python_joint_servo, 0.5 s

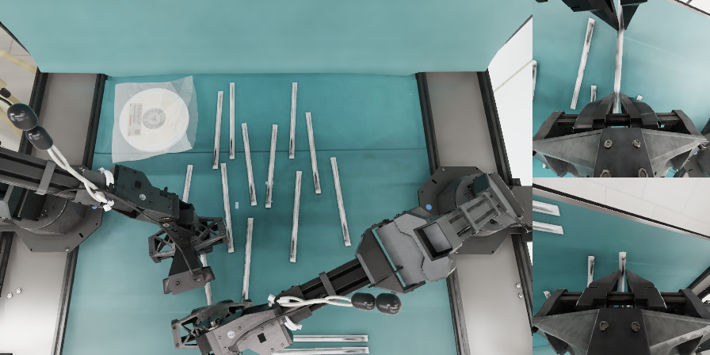R joints 25 54 -45 -9 71 -77, -229 101 48, 5 22 -97, -25 95 20, 7. L joints -9 7 36 -23 42 83, -101 131 50, -28 -8 -96, -27 96 0, 7. Camera -156 -16 796, 29 1 -96, 1 -100 -1
right.servo_j([0.434, 0.937, -0.788, -0.162, 1.240, -1.338])
right.gripper.move(0.007)
left.servo_j([-0.151, 0.121, 0.629, -0.409, 0.729, 1.446])
left.gripper.move(0.007)

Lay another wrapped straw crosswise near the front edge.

right.servo_j([0.466, 0.835, -0.610, -0.082, 1.126, -1.723])
right.gripper.move(0.005)
left.servo_j([-0.403, 0.036, 0.731, -0.269, 0.552, 0.717])
left.gripper.move(0.005)
